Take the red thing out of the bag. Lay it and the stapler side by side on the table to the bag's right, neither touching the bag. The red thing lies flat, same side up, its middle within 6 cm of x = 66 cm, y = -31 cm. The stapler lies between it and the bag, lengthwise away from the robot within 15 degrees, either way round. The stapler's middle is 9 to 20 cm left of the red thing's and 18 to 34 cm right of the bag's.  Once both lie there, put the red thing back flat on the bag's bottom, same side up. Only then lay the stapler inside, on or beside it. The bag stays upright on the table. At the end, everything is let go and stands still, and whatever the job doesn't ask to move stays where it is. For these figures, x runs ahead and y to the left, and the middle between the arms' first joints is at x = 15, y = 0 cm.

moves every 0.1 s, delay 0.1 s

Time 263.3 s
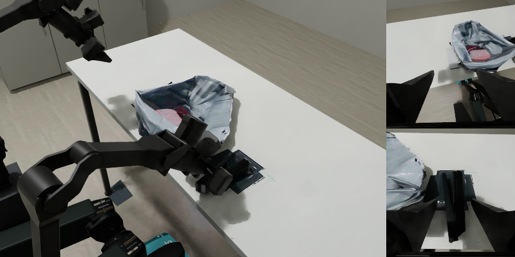C539 R514673416558569544561500420068 L430630501558577526542499409086

R503505501500499500500
R502505502499499501500
R503506501
R503504502
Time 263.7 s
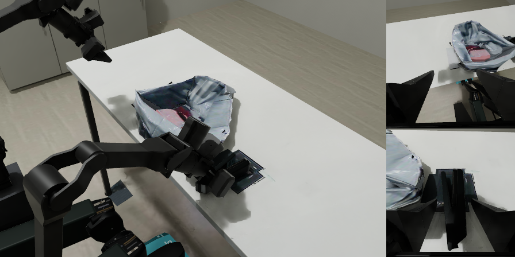C539 R515675417557570544561500421068 L430630501558577526542499409086

R502504502
R502503502500499500500
R502503501
R502503501
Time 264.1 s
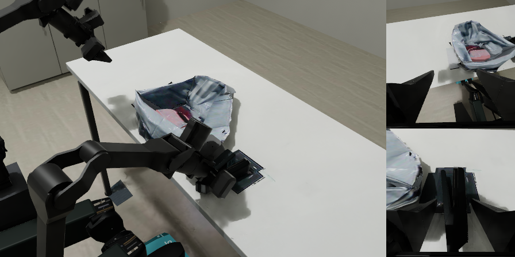C539 R516677418556570544562500422068 L430630501558577526542499409086

R502503501
R502503502500499501500
R503503502
R502503502
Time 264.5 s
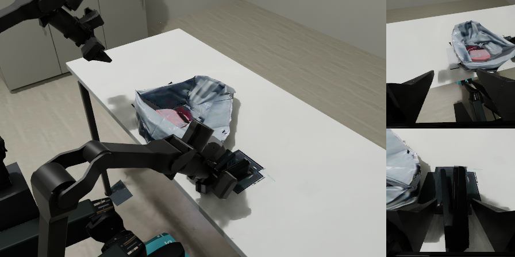C539 R517678418555570545563500422068 L430630501558577526542499409086

R502504501
R502504501
R502503501499499501500
R501502501
